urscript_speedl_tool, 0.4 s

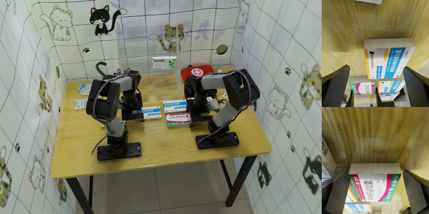R 154 1054 867, 0 100 0, 11 -1 -99, 86. L -96 1020 873, 5 99 9, -13 -8 99, 87. Camera 1069, 0 74 67, 100 0 0

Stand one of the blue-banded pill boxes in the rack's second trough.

speedl(in_tool([0.000, 0.000, 0.000, 0.00, 0.00, 0.00]), a=5) # right
rq_move(0) # right
speedl(in_tool([0.012, -0.008, 0.008, 0.06, 0.06, -0.01]), a=5) # left
rq_move(0) # left
